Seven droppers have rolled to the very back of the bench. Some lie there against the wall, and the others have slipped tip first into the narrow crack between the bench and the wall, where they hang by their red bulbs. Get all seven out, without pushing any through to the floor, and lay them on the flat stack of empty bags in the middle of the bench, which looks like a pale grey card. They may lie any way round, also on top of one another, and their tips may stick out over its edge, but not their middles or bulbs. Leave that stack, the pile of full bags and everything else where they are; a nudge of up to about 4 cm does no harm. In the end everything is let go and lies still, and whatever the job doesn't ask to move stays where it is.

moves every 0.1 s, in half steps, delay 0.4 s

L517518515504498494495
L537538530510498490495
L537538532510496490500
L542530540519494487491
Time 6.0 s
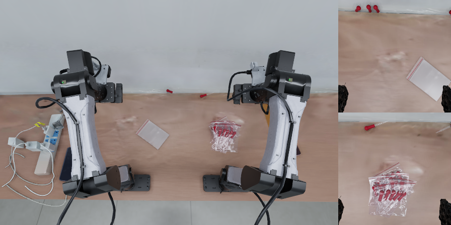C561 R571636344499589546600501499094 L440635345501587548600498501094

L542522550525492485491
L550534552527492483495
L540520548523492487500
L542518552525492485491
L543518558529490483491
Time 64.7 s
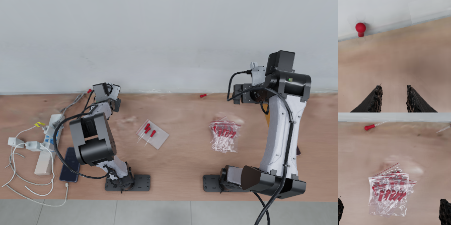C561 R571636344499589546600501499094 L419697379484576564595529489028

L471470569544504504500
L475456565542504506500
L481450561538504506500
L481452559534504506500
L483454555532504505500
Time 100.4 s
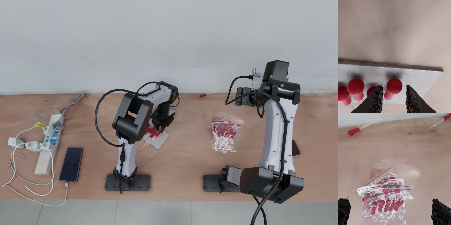C561 R578649349505588548599502485078 L485705338486594468588496452026

R572522551529540489500 L445386487506496502500
R558510541522532491500 L450404490506498502500
R560516541522532491491 L434422489508496502500
R564522543520534493491 L419440484510494504500
R570538545520538493495 L399442481512490505500
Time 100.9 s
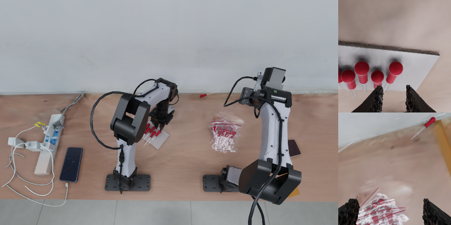C561 R587657356517582554594502467063 L483698338487594468589496454026

R558528537516532495500 L417454480510494506500
R558524537518532493491 L419460480512496505500
R564520539522534491491 L415466480512494505500
R572532541522538491500 L403464479516492503500
R561526531518534493500 L420466490516494503500
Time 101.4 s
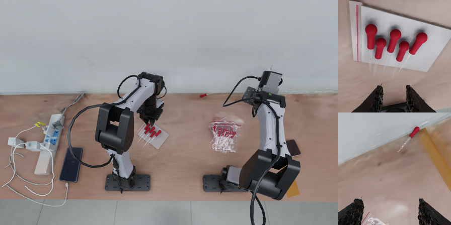C561 R595664362528577557588503453055 L472687338493597476593497463026

R561522533520534493492 L424468492518496503500
R564520535522536491492 L422472494518496503500
R570532539522538491495 L408470492520492503500
R559528527518532493500 L424472494518496503500
R561524527518534493491 L428470495518498503500
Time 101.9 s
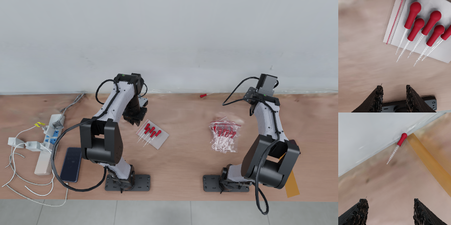C561 R602672368538573557580505440044 L457682336496599483596499473026

R565520529522536491492 L424472492520498503500
R570530535522540491500 L412470492522494501500
R561522525518534493500 L430474493518496503500
R561518527520534491492 L436472495518498503500
R564514535525536489492 L434470499520498501500
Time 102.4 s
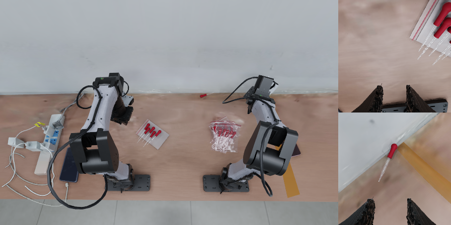C561 R610679374547568556570508430032 L444678336499600493598500482026

R570522543525538489500 L418464498526492499500
R558510537522532491500 L436464501524496501500
R552502542523526489500 L442458509526498501500
R546498546523522489500 L443454513528500501500
R542506550521520489500 L439454515528498501500
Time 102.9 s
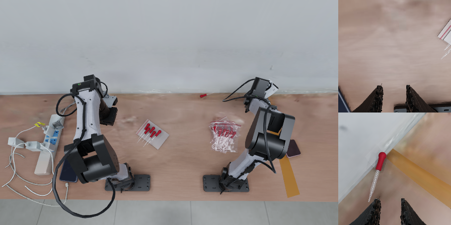C561 R617689378557565550559511420022 L428675333500600500600500493026

R534510540516518491500 L445460511524498503500
R526506535514516493500 L469468515518504505500
R524498533512512493500 L485476515514506505500
R523496531512512493500 L491478514512506505500
R519498527510510492500 L491478512510506504500
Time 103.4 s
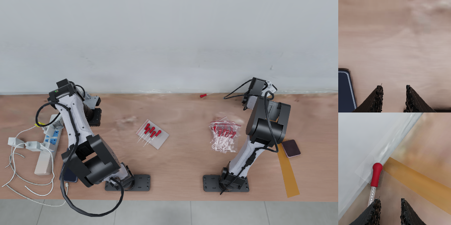C561 R622697385563562548551514415022 L416672332501599511600498502026

R515500525508510492500 L491480512510504504500
R513500525508508492500 L490480510510504504500
R511500525508508492500 L490480510510504504500
R509500526508506494500 L490480510510504504500
R509496524508506494500 L490480510508504504500
